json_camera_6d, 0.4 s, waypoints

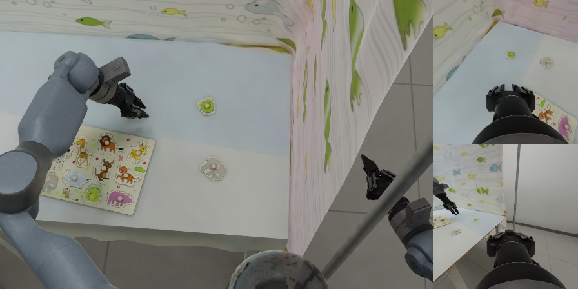R 361 32 1420, -33 -69 65, 94 -31 15, 0. L -194 -89 1547, 40 24 88, 34 86 -39, 27. Camera 1425, 0 -41 -91
{"right": {"position": [0.361, 0.032, 1.420], "rotation": [-0.096, -0.660, -0.746, 0.939, -0.308, 0.152], "gripper": 0.000}, "left": {"position": [-0.194, -0.089, 1.547], "rotation": [0.849, -0.455, -0.267, 0.339, 0.858, -0.386], "gripper": 0.027}}

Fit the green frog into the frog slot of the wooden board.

{"right": {"position": [0.361, 0.033, 1.420], "rotation": [-0.096, -0.661, -0.745, 0.940, -0.307, 0.152], "gripper": 0.000}, "left": {"position": [-0.048, -0.117, 1.572], "rotation": [0.910, -0.308, -0.277, 0.180, 0.896, -0.405], "gripper": 0.027}}
